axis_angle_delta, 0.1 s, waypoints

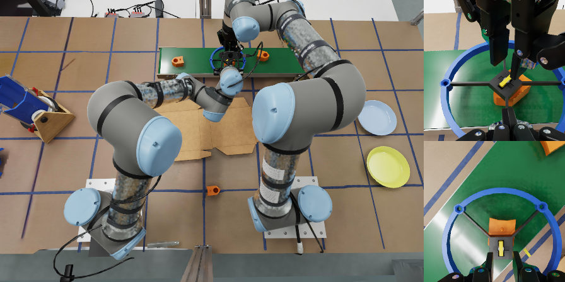R 646 -122 163, 0 0 -100, -74 -67 0, 24. L 598 -119 120, 72 -4 -69, -4 -100 2, 3. Camera -30 -29 987, 31 -1 -95, -1 -100 1

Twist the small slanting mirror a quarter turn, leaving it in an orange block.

right position: 0.0 0.0 1.5; rotation: -0.01 0.24 -0.97 0.3; gripper: 2.4
left position: 0.0 0.0 0.0; rotation: -0.18 0.43 0.89 0.1; gripper: 0.0
